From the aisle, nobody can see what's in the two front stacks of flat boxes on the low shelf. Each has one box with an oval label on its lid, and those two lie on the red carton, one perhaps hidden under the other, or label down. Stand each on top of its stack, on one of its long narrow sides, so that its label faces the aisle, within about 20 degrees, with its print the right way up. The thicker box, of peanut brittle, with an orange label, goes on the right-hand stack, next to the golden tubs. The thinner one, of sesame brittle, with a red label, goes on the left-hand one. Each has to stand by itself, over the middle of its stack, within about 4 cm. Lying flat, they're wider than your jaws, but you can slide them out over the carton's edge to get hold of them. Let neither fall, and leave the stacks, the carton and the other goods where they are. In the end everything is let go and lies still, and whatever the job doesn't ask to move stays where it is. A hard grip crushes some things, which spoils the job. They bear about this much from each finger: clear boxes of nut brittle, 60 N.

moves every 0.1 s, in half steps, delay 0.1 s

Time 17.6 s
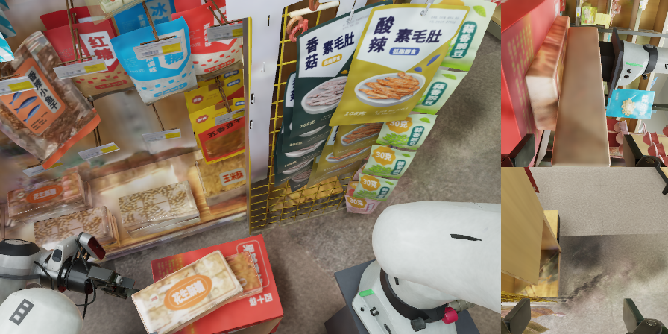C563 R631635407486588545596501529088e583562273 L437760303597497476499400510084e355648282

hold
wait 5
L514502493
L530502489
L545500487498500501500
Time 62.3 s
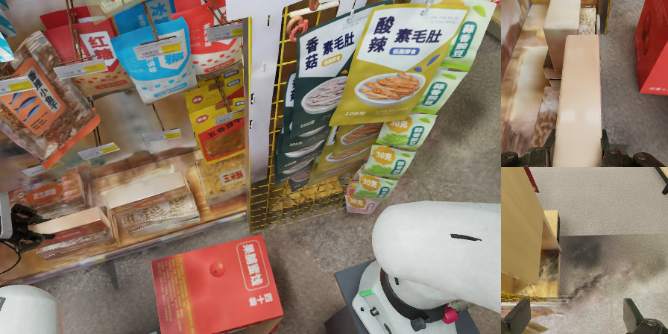C563 R631635407486588545596501529088e583562273 L362788351563574521533499406041e349650261

L490512545510504494490e514522549
L494510540510502494490e515516547
L496510530508502494490
L496512522505502495490
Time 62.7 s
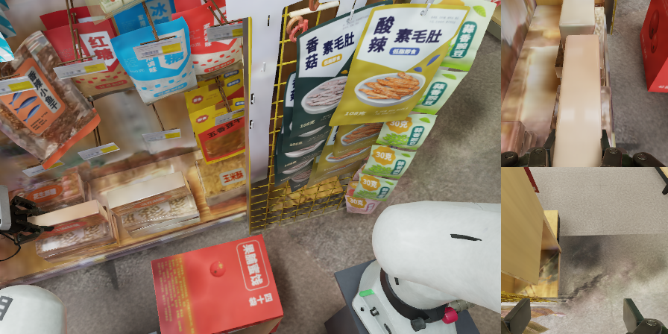C563 R631635407486588545596501529088e583562273 L359790358564574522532500405041e351654268

L498514514505502495490
L499518510505502495490
L503522505505502495490e511512530
L503524505507502496490e512510532
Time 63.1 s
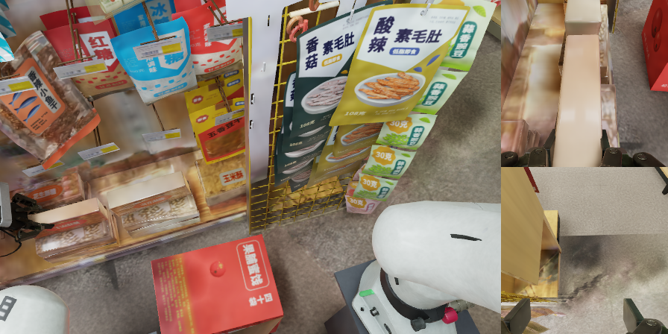C563 R631635407486588545596501529088e583562273 L358791360564574521532499405041e352655271

L503518503507504498490
L501512504504504499490
L503506505504504499540
L503506505504502499540
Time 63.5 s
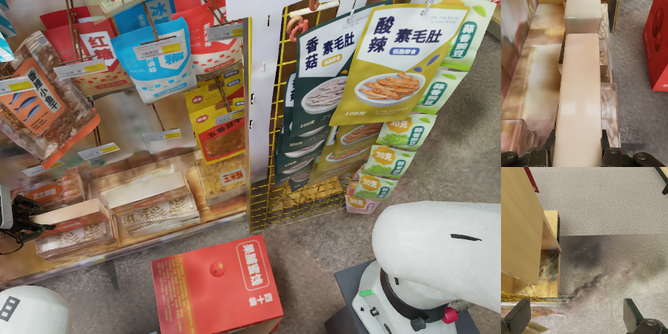C563 R631635407486588545596501529088e583562273 L358793360565573522532500405041e353656273

L503506503505502497540
L503506503505502497540
L500506500504502499528
L498504499502502501515
